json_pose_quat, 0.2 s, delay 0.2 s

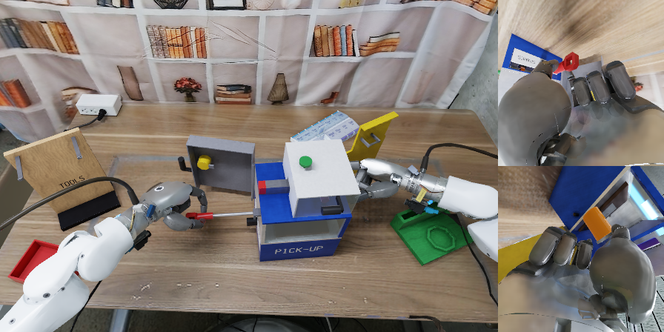R 539 -150 157, -28 82 -50, -96 -26 11, 53, tips -62 -125 239, -58 -189 240, -21 -135 138, -1 -137 134, 13 -143 127. L 493 176 113, 4 -46 -89, 100 7 0, 13, tips -59 154 214, -60 177 215, -33 154 123, -15 157 118, 1 164 112. Camera 107 65 789, 63 0 -78, 0 -100 0
{"right": {"position": [0.539, -0.150, 0.157], "rotation": [0.263, -0.670, 0.549, 0.425], "gripper": 0.053, "thumb": [-0.062, -0.125, 0.239], "index": [-0.058, -0.189, 0.240], "middle": [-0.021, -0.135, 0.138], "ring": [-0.001, -0.137, 0.134], "little": [0.013, -0.143, 0.127]}, "left": {"position": [0.493, 0.176, 0.113], "rotation": [0.177, 0.662, 0.710, -0.162], "gripper": 0.013, "thumb": [-0.059, 0.154, 0.214], "index": [-0.060, 0.177, 0.215], "middle": [-0.033, 0.154, 0.123], "ring": [-0.015, 0.157, 0.118], "little": [0.001, 0.164, 0.112]}}

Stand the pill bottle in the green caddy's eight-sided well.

{"right": {"position": [0.535, -0.139, 0.150], "rotation": [0.262, -0.670, 0.549, 0.427], "gripper": 0.055, "index": [-0.058, -0.188, 0.240]}, "left": {"position": [0.493, 0.176, 0.114], "gripper": 0.000, "thumb": [-0.060, 0.153, 0.215]}}
